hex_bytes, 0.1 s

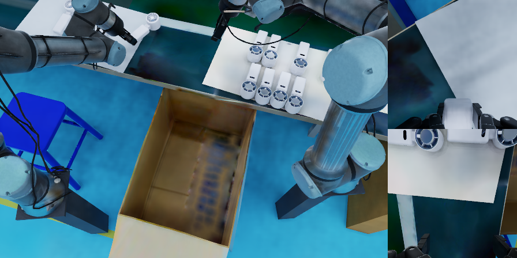R 78 866 808, -28 96 8, -27 0 -96, 87. L -266 994 883, 29 91 30, -72 0 69, 41. Camera 1061, 0 90 43, 100 1 0

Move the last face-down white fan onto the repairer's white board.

8098057FB80080080000084186880E7A67FE732FC1
